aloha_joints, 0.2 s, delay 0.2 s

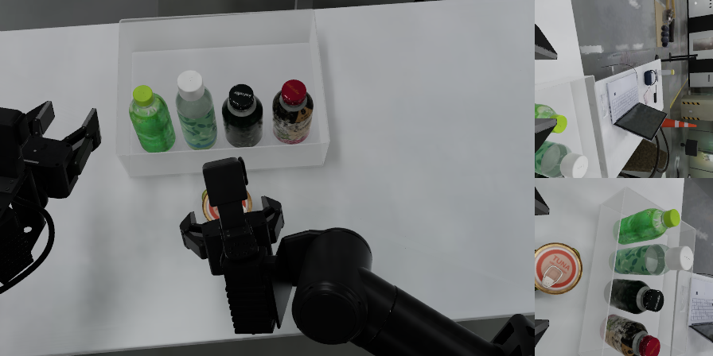R joints -29 -23 53 -108 -81 39 -69, 474 1 154, 70 12 -71, 17 -99 0, 93. L joints -21 48 -33 -109 61 27 26, 590 202 236, 90 -23 -37, -25 -97 1, 56. Camera 156 -32 992, 40 -3 -92, -6 -100 0
[-0.365, 0.844, -0.572, -1.911, 1.062, 0.468, 0.462, 0.52, -0.515, -0.397, 0.927, -1.877, -1.421, 0.689, -1.203, 0.87]

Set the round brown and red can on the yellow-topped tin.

done
